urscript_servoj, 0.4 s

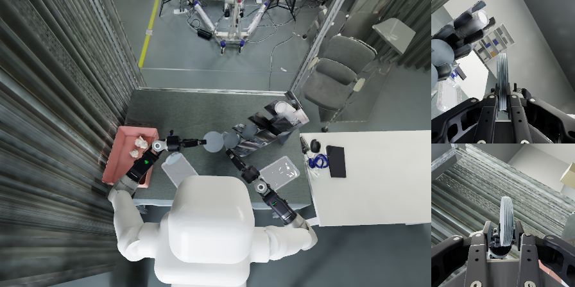R joints -5 -37 31 -121 -12 -9 1, 372 -96 355, 65 70 29, 52 -13 -85, 34. L joints -40 30 -42 -87 32 -20 -48, 417 19 366, 4 -100 8, -56 5 83, 11. Camera -15 -25 1223, 44 -1 -90, 1 -100 2
servoj([-0.0831, -0.6491, 0.5343, -2.1097, -0.2050, -0.1543, 0.0134]) # right
rq_move(157) # right
servoj([-0.7033, 0.5215, -0.7308, -1.5173, 0.5543, -0.3541, -0.8362]) # left
rq_move(223) # left

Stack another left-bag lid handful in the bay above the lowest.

servoj([-0.0888, -0.6398, 0.5413, -2.1102, -0.2015, -0.1646, 0.0155]) # right
rq_move(152) # right
servoj([-0.7171, 0.4888, -0.7308, -1.5038, 0.5889, -0.3424, -0.8403]) # left
rq_move(255) # left
